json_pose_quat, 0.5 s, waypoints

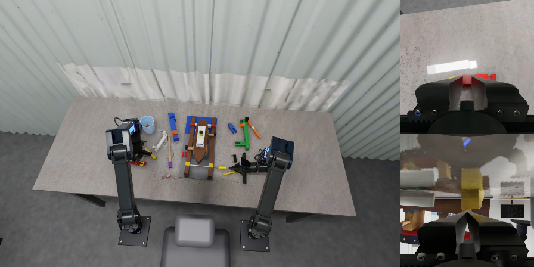R 319 -179 34, 4 94 -35, -100 4 0, 0. L 328 344 46, -50 8 -86, 17 98 -1, 14. Camera -82 -27 1173, 47 2 -88, 4 -100 0
{"right": {"position": [0.319, -0.179, 0.034], "rotation": [0.411, -0.569, 0.593, 0.394], "gripper": 0.000}, "left": {"position": [0.328, 0.344, 0.046], "rotation": [0.260, -0.086, -0.962, -0.016], "gripper": 0.014}}

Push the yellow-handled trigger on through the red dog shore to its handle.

{"right": {"rotation": [0.411, -0.570, 0.593, 0.394]}, "left": {"position": [0.286, 0.253, 0.073], "rotation": [0.139, -0.275, -0.935, 0.175], "gripper": 0.000}}
